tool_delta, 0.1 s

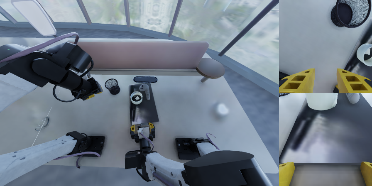R 13 548 42, -12 47 87, 99 1 13, 93. L -225 354 181, 0 98 20, 87 -10 48, 29. Camera 560, 0 89 45, 100 0 0

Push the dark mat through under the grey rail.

R507513532494493499501 L500500500500500500501
